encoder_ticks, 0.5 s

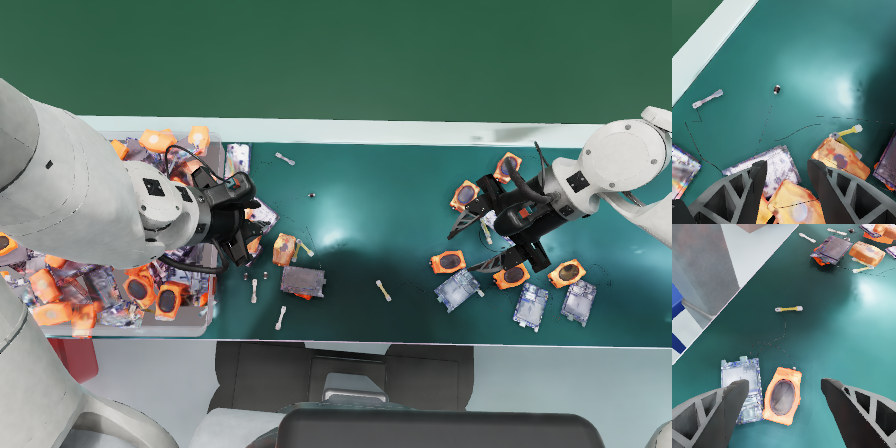R joints -42 -20 19 -108 20 -5 72, 254 -157 75, -32 56 -76, 87 50 0, 53. L joints 137 76 -81 -130 -104 -26 1, 304 160 71, 24 -43 -87, -87 -49 0, 29. Camera 115 40 757, 25 0 -97, 2 -100 0
1571,1821,2264,823,2280,1991,2862,53,3606,2917,1121,573,868,1751,2055,29

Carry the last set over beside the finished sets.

1584,1842,2276,809,2296,1993,2879,54,3606,2917,1121,573,868,1751,2055,30
